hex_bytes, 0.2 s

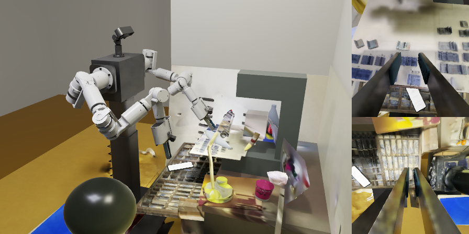R -35 700 1362, 19 98 -8, -35 0 -94, 8. L 221 694 1723, 57 81 -16, -26 -1 -97, 31. Camera 742, 0 34 94, 100 0 0

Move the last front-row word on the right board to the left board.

800800800800800800EF673DA4F7746DD800995AA7
